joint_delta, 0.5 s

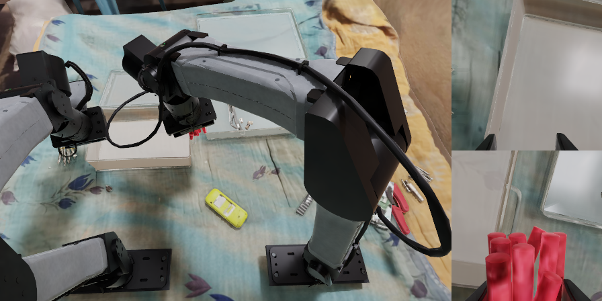R joints 49 108 89 -62 15 29, 292 53 146, 30 -5 -95, 29 -95 14, 40. L joints 14 74 46 -36 -3 -1, 288 291 123, 41 15 -90, 28 -96 -4, 35. Camera -31 1 615, 48 -4 -88, -3 -100 2

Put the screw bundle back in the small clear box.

R565742742464539515493 L722620660353579716501
